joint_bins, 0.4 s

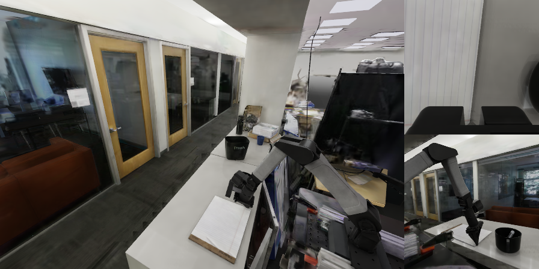R joints -8 143 76 -6 11 -23, 398 -107 14, 25 -23 -94, 20 -94 29, 0. Camera 265 596 728, 49 -78 -39, -84 -54 2

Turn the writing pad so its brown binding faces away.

154 122 111 133 132 131 0
